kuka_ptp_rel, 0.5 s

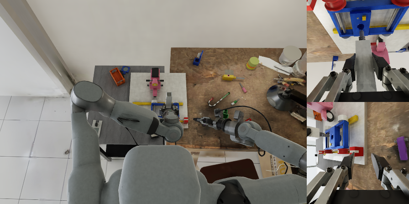R joints -119 -12 44 112 129 -13 -10, 399 -211 68, 38 63 -68, -2 -73 -69, 36. L joints -28 -80 82 -113 50 24 85, 464 -56 132, 71 -1 -70, 0 100 -1, 28. Camera -7 4 1229, 40 2 -91, 1 -100 -1

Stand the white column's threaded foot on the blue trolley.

R: GRIP(36.1)
L: PTP_REL {A1 -1.28, A2 -1.47, A3 3.18, A4 0.79, A5 -1.64, A6 2.65, A7 -2.50}
L: GRIP(0.0)
